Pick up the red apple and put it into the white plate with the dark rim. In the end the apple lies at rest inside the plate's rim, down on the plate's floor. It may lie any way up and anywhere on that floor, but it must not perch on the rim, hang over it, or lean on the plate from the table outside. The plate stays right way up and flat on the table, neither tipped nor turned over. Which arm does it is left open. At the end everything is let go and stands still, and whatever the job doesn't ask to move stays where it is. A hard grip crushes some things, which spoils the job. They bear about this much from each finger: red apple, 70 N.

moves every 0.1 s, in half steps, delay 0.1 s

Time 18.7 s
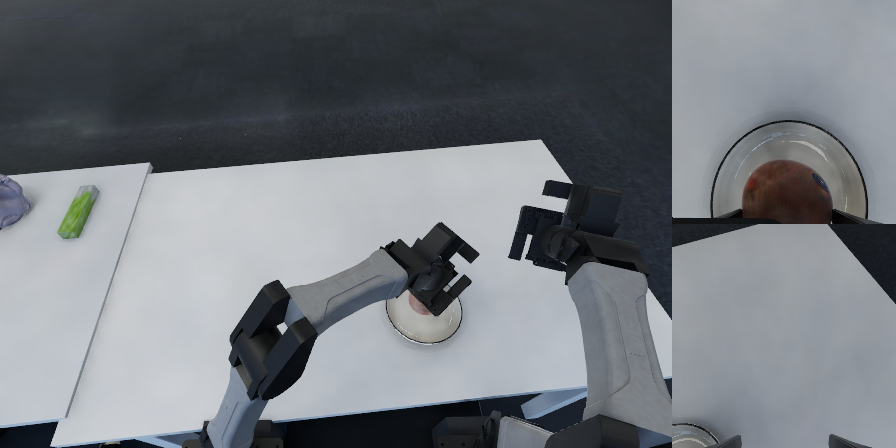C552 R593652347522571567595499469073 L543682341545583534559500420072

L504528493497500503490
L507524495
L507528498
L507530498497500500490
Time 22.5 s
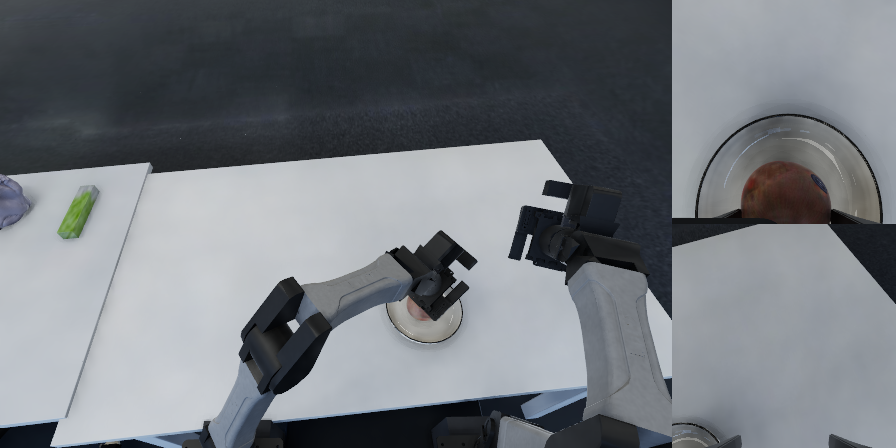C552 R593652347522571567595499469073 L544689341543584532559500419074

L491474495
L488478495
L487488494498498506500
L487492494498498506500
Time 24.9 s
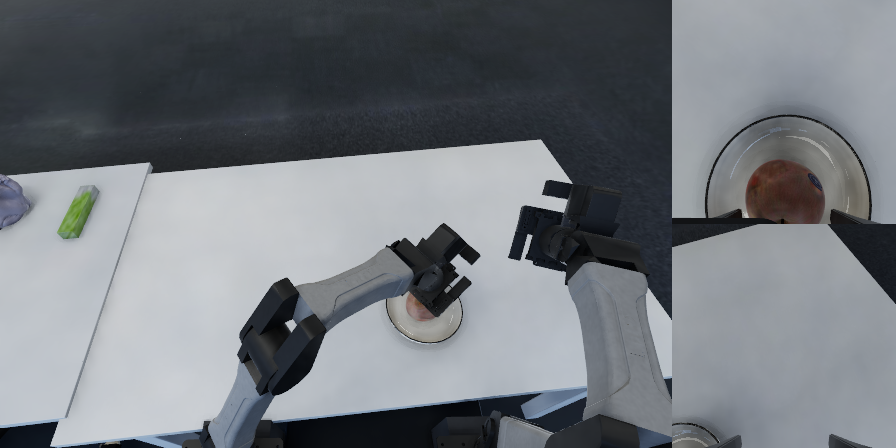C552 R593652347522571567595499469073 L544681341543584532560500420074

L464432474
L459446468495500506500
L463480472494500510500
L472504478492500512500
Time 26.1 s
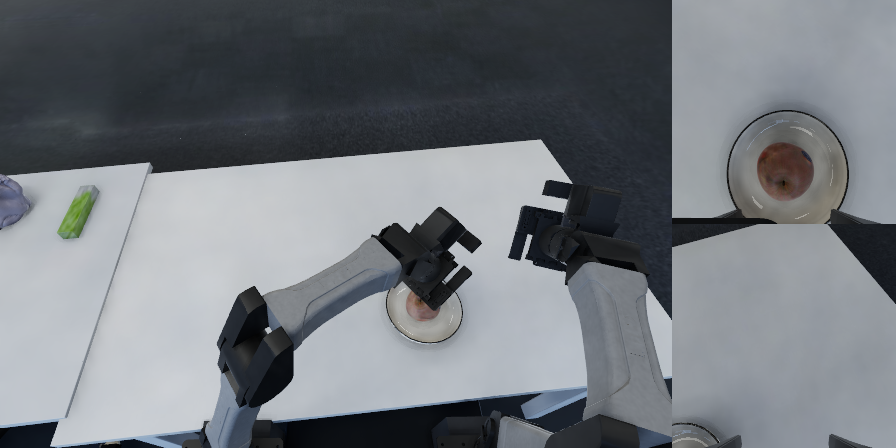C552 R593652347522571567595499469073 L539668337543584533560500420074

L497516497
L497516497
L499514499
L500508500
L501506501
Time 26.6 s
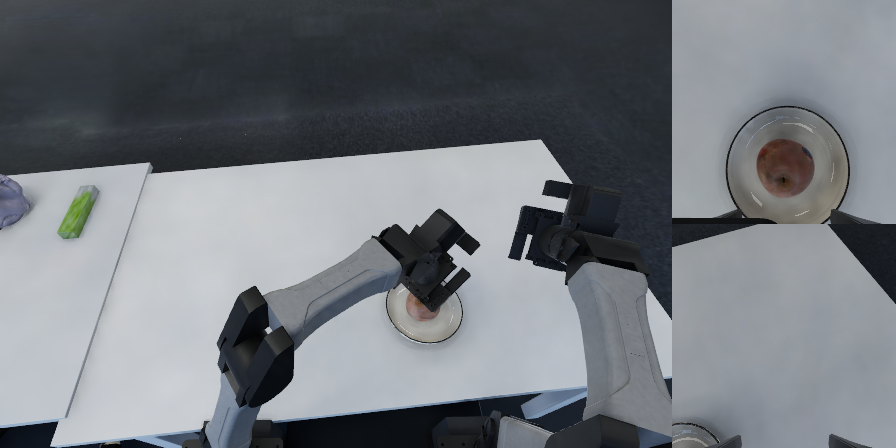C552 R593652347522571567595499469073 L538670337542585532560500420074

L501506501
L501504501
L501506501
L501506501
L501504501
L501504501
L501504501
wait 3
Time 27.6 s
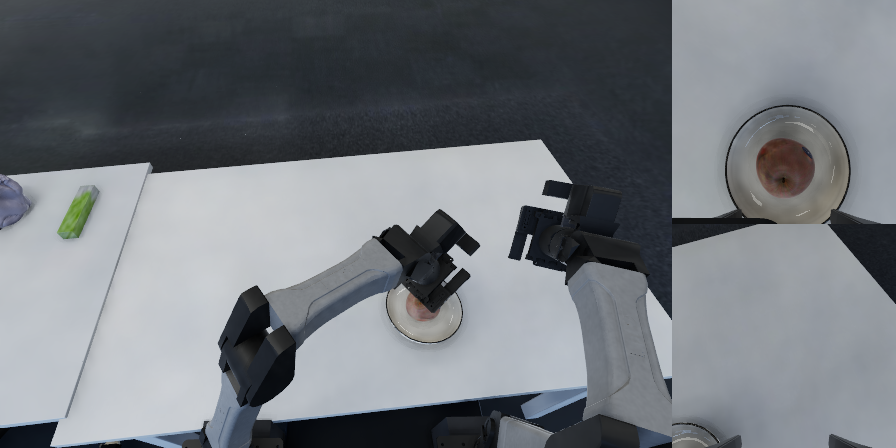C552 R593652347522571567595499469073 L538670337542585532560500420074

hold
hold
hold
hold
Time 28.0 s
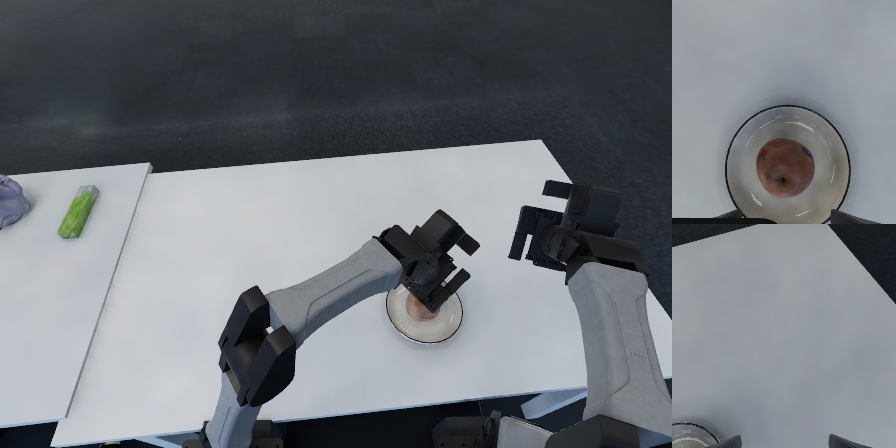C552 R593652347522571567595499469073 L538670337542585532560500420074

hold
hold
hold
hold
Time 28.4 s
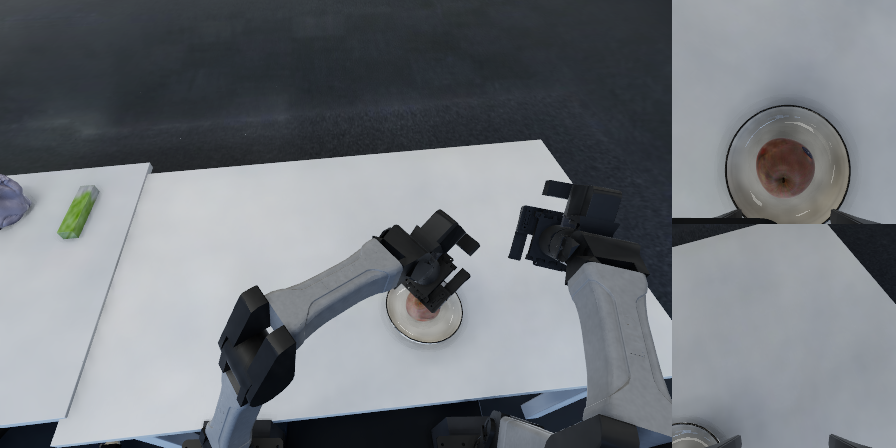C552 R593652347522571567595499469073 L538670337542585532560500420074

hold
hold
hold
hold
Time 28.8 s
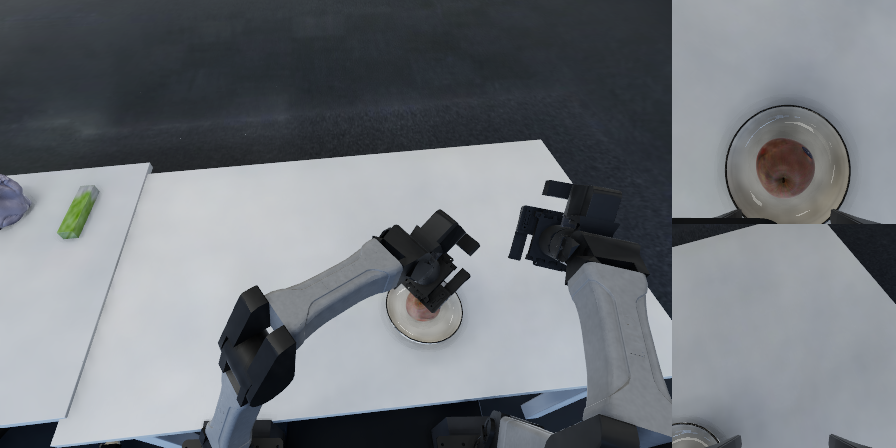C552 R593652347522571567595499469073 L538670337542585532560500420074

done
